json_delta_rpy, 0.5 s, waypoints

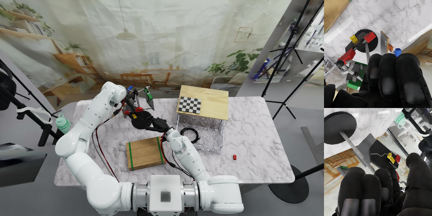R 454 108 246, -2 100 -8, -100 -2 -1, 31, tips -1 -123 193, 17 -154 191, 11 -119 114, 15 -111 103, 21 -115 96. L 531 227 356, -33 -2 -94, 94 11 -33, 90, tips -76 97 199, -65 211 195, -11 118 119, -7 115 105, 2 117 92. Camera -119 -7 1290, 56 2 -83, -1 -100 -3

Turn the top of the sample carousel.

{"right": {"position": {"x": -0.1, "y": 0.1, "z": -0.1}, "grip": 0.33, "thumb": {"thumb_x": -0.3, "thumb_y": 0.6, "thumb_z": 0.1}, "index": {"index_x": -0.3, "index_y": -0.7, "index_z": 0.5}}, "left": {"position": {"x": 0.0, "y": 0.0, "z": 0.1}, "grip": 1.00, "thumb": {"thumb_x": 0.5, "thumb_y": 0.3, "thumb_z": 0.2}, "index": {"index_x": 0.2, "index_y": -0.1, "index_z": 0.1}, "little": {"little_x": 0.0, "little_y": 0.0, "little_z": -0.1}}}
